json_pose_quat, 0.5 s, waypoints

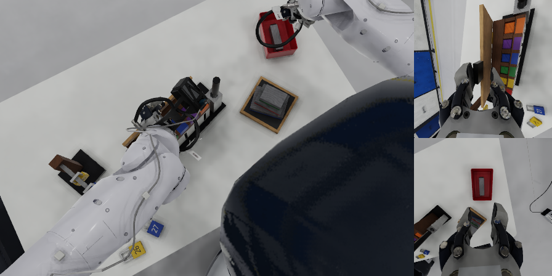R 529 -348 207, 32 -13 -94, -40 -92 -1, 42. L 500 42 208, 57 -28 -78, -82 -22 -52, 33. Camera 260 71 1023, 16 -10 -98, -54 -84 0
{"right": {"position": [0.529, -0.348, 0.207], "rotation": [0.033, 0.964, -0.201, 0.174], "gripper": 0.042}, "left": {"position": [0.500, 0.042, 0.208], "rotation": [0.087, -0.710, 0.620, -0.322], "gripper": 0.033}}

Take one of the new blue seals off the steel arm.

{"right": {"rotation": [0.033, 0.963, -0.201, 0.174]}, "left": {"position": [0.421, 0.028, 0.140], "rotation": [0.262, -0.611, 0.608, -0.434], "gripper": 0.042}}
